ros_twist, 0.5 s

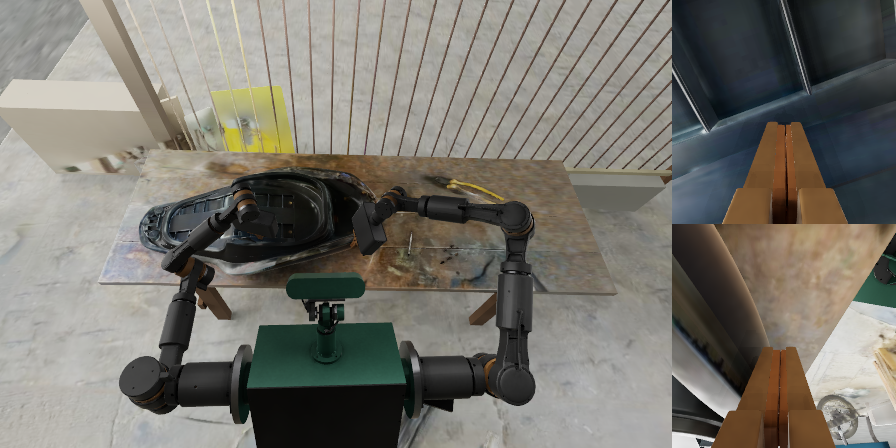R 441 -96 137, -5 38 -92, -98 -17 -2, 0. L 484 218 132, 7 -2 -100, -29 -96 0, 0. Camera -139 6 1196, 53 -4 -85, -3 -100 2

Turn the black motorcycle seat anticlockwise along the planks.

right_twist: {linear: {x: -0.011, y: 0.000, z: 0.052}, angular: {x: 0.01, y: -0.01, z: 0.00}}
right_gripper: {position: 0.036}
left_twist: {linear: {x: 0.019, y: -0.002, z: 0.050}, angular: {x: 0.00, y: -0.01, z: 0.01}}
left_gripper: {position: 0.036}
